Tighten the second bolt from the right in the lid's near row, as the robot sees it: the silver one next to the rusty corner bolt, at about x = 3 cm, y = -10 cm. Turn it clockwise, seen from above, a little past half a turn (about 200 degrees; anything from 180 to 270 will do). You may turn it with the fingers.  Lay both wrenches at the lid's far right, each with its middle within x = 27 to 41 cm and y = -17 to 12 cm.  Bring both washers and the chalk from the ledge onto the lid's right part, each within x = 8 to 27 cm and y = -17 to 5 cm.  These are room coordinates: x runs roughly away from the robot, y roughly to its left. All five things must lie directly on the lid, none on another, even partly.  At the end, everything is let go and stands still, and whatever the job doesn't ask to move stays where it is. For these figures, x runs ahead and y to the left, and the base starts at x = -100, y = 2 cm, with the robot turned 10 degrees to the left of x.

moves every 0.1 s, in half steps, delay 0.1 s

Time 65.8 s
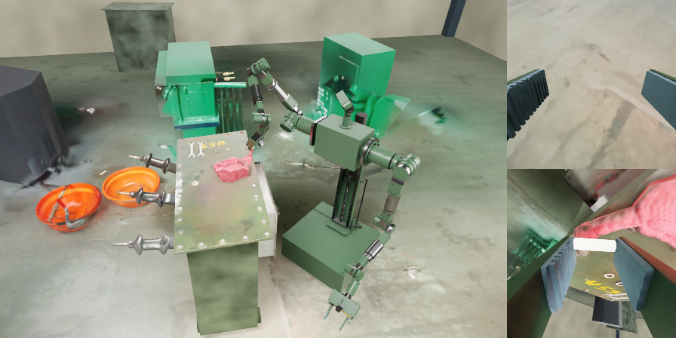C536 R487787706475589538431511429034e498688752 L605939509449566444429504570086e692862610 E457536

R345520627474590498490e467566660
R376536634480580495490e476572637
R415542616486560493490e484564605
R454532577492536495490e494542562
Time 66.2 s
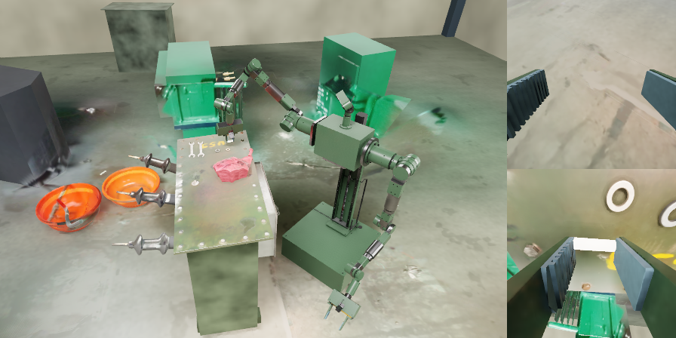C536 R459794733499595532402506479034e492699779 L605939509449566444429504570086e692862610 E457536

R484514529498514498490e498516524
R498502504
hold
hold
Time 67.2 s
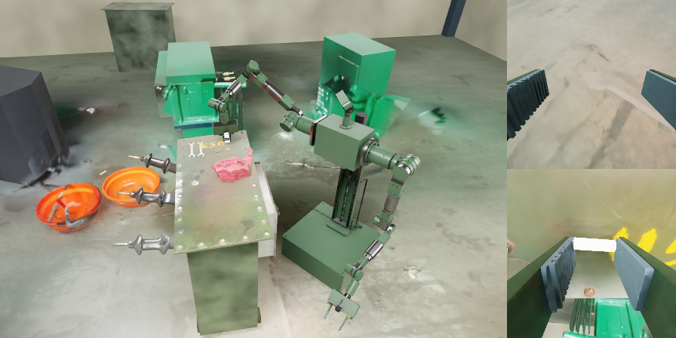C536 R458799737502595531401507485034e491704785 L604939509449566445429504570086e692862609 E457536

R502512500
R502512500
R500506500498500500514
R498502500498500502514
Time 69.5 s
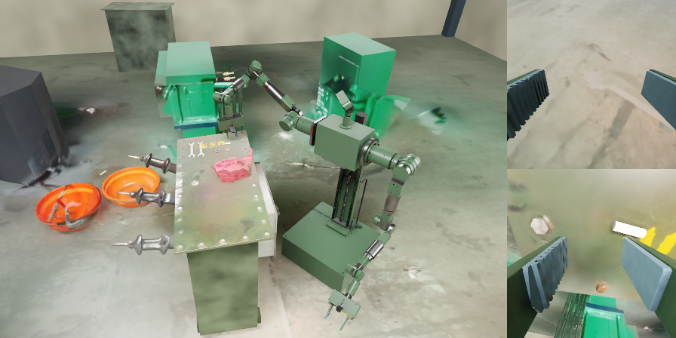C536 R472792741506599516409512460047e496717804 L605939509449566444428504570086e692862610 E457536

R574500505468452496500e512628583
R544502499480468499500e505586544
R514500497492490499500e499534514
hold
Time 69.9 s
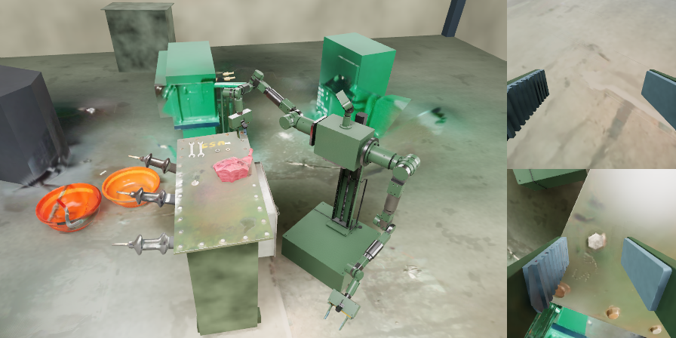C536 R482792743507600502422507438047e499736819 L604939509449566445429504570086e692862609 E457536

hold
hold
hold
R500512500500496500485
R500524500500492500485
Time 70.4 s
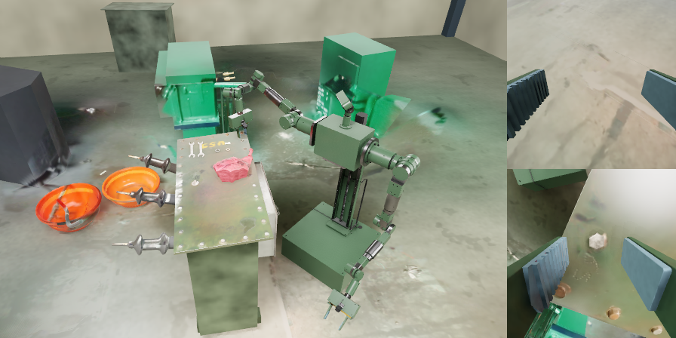C536 R482793742506600502422506437037e499737819 L604939509449566445429504570086e692862609 E457536

R500528498500492500495
R500526498500494500500
R500522500498496500500
R500514500
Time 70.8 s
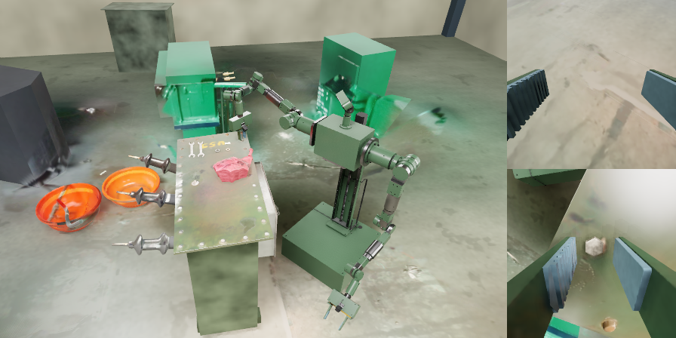C536 R482798742506600502425506434033e498739820 L604939509449566445429504570086e692862609 E457536

R500510500
R500510500
R500508500
R500508500
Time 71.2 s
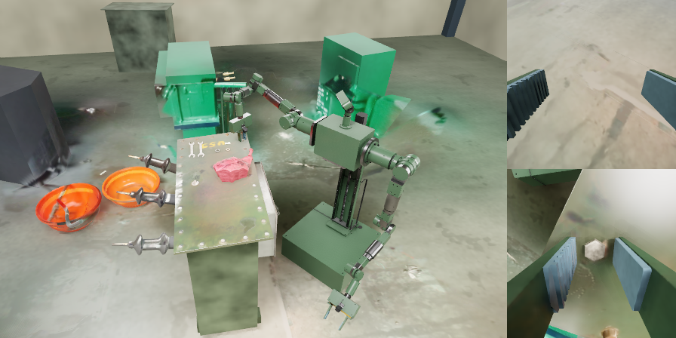C536 R482800742506600501425506434033e498742820 L604939509449566445429504570086e692862609 E457536

R500504500500498500467
R500500500500498500467
R500500500500500500484
R500500500500500500483
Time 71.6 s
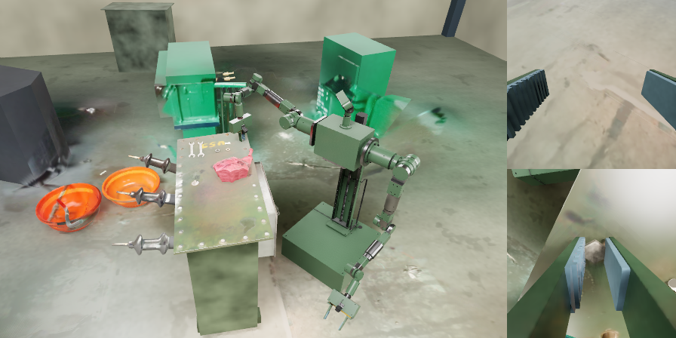C536 R482801742506600501426505433017e498742820 L604939509449566445429504570086e692862609 E457536

R500500500500500500483
R500502500504546500490
R500502500508592501490
R500500500508602503490
R500500500508600503490
R500500500506600502490
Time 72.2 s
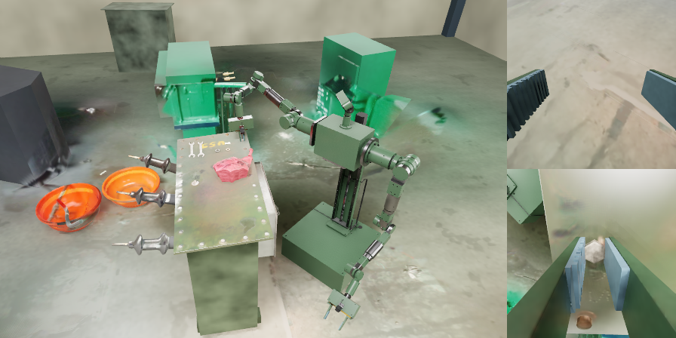C536 R482801742506600502401507491017e500737820 L604939509449566445429504570086e692862609 E457536

R500500500506602502490
R500498500506602500490
R498498500508602501490
R500500500508602501490
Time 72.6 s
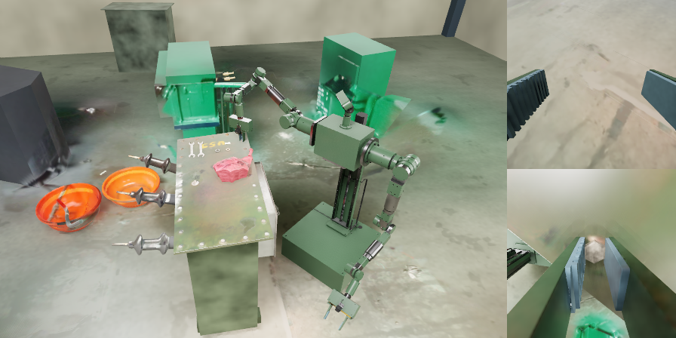C536 R482801742507600502431503572017e504728819 L604939509449566445429504570086e692862609 E457536

R500500500508602501490
R500500500508602503490
R500500500506602502490
R498498500506602502490
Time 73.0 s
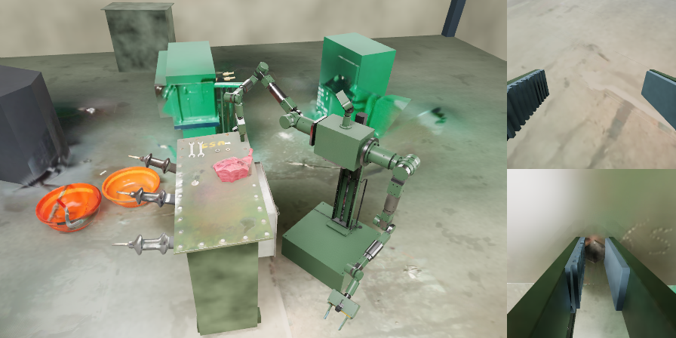C536 R482801742507600502503498600017e508717817 L604939509449566445429504570086e692862609 E457536

R500500502508602501490
R500500500508602501490
R500500500508602501490
R500500500508602503490
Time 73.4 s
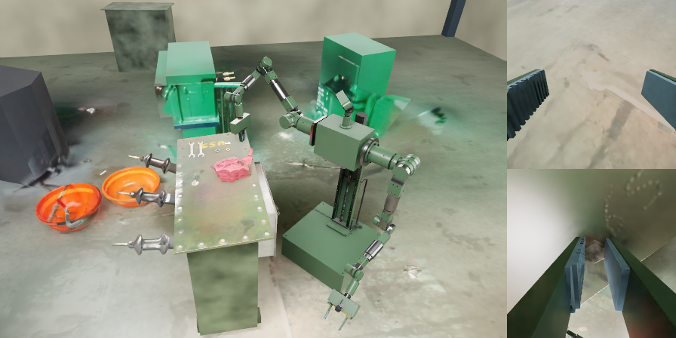C536 R481801742508600501573494568017e514706812 L604939509449566445429504570086e692862609 E457536

R500498500508604503490
R500498502504558500514
R500500502500510500513
R500502500500500500507
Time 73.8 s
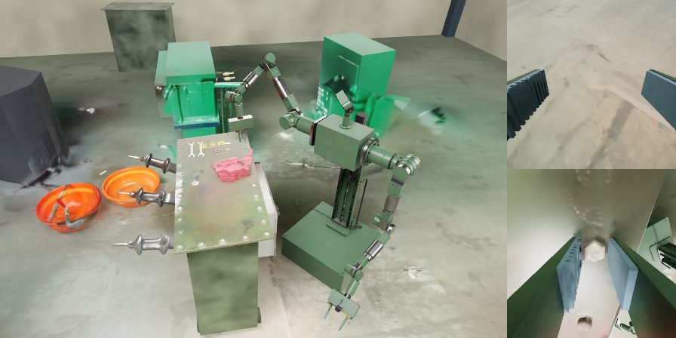C536 R482801743507600500596493528027e517698807 L604939509449566445429504570086e692862609 E457536

hold
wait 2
R498488500
R498476500
R500484500
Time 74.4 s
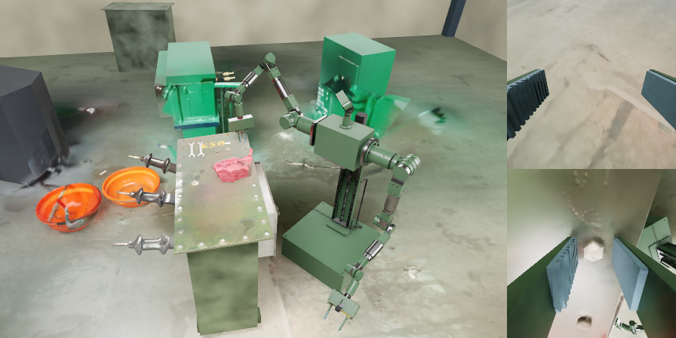C536 R482799743508600501596492527030e518697807 L604939509449566445429504570086e692862609 E457536

R498484500500500500525
R498476500500500500525
R498474498500500500509
R498482498
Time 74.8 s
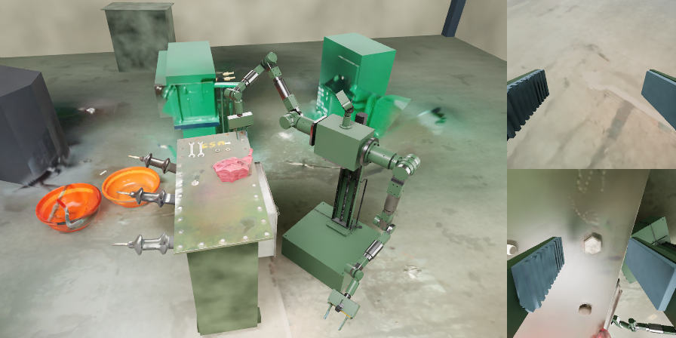C536 R481794743508600501596492527055e520696807 L604939509449566445429504570086e692862609 E457536

R500492500
hold
hold
hold
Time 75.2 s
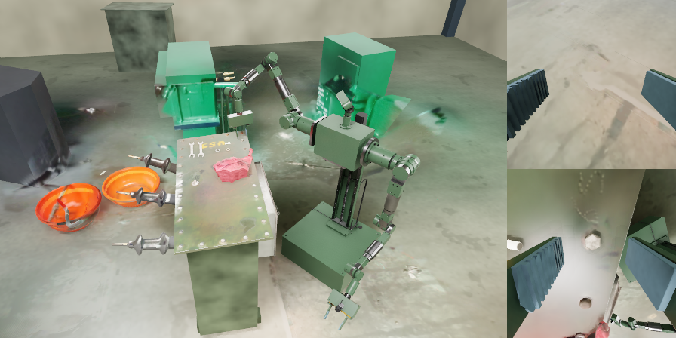C536 R481793743508600501596492527055e521697808 L604939509449566445429504570086e692862609 E457536

hold
R504492500e501506508
R514466501e504520524
R526436504e507536541
R533418512498500498500e509548551
R535414522e507552549
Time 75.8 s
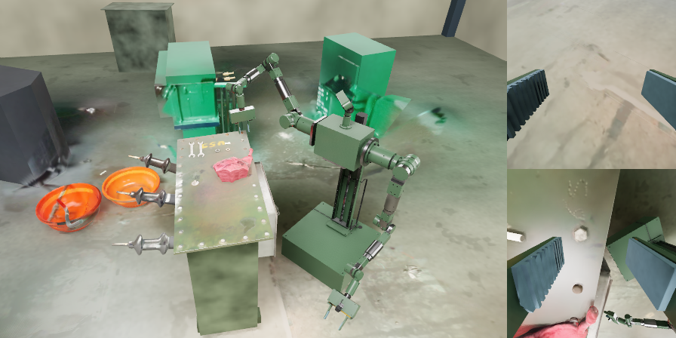C536 R487781744509600501596491528055e521702814 L604939509449566445429504570086e692862609 E457536

R530428526500500502500e505548540
R521456517e502532524
R508484507e501514510
hold
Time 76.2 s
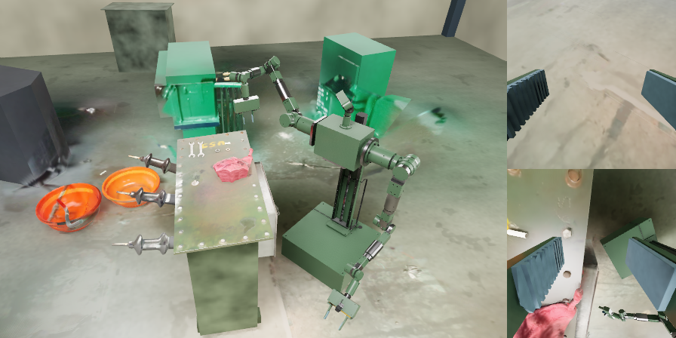C536 R491770748508600501596492528055e522709819 L604939509449566445429504570086e692862609 E457536

hold
hold
hold
hold
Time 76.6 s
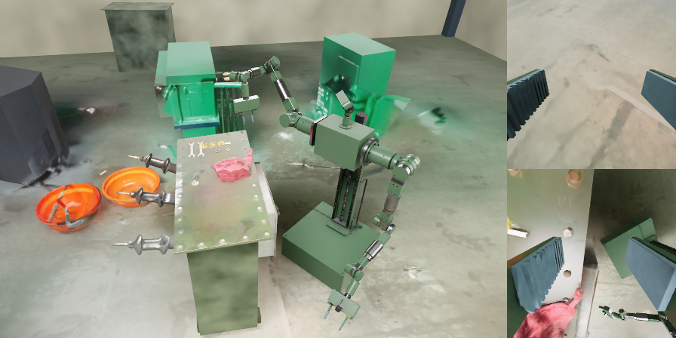C536 R491770748508600501596492528055e522709820 L604939509449566445429504570086e692862609 E457536

hold
hold
hold
hold
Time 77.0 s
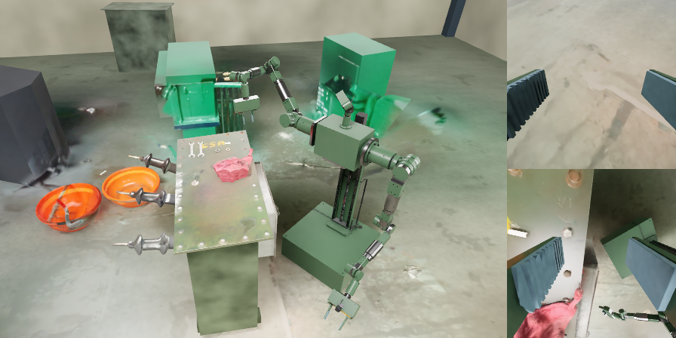C536 R491770748508600501596492528055e522709820 L604939509449566445429504570086e692862609 E457536

hold
hold
hold
hold
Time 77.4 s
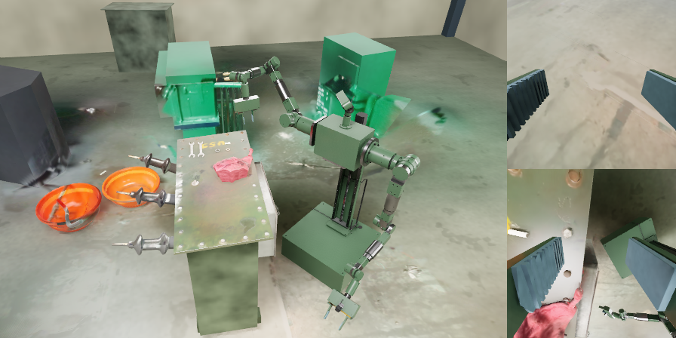C536 R491770748508600501596492528055e522709820 L604939509449566445429504570086e692862609 E457536

done
